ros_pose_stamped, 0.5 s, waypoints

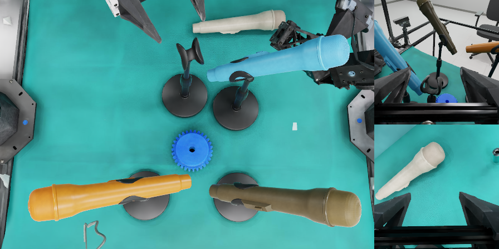R 173 -220 96, 63 17 -76, -32 -83 -45, 70. L 84 22 345, -85 -51 -13, -52 85 5, 70. Camera -161 5 798, 20 1 -98, 1 -100 -1
right_pose: {position: {x: 0.1734, y: -0.2202, z: 0.0959}, orientation: {x: -0.909, y: 0.232, z: -0.300, w: 0.172}}
right_gripper: {position: 0.0695}
left_pose: {position: {x: 0.0836, y: 0.0220, z: 0.3453}, orientation: {x: 0.219, y: -0.718, z: 0.157, w: 0.642}}
left_gripper: {position: 0.0696}

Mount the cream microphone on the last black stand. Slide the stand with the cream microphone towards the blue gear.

right_pose: {position: {x: 0.2439, y: -0.1951, z: 0.0856}, orientation: {x: -0.851, y: 0.485, z: -0.192, w: 0.052}}
right_gripper: {position: 0.0702}
left_pose: {position: {x: 0.1140, y: 0.0312, z: 0.2470}, orientation: {x: 0.175, y: -0.779, z: 0.116, w: 0.590}}
left_gripper: {position: 0.0697}
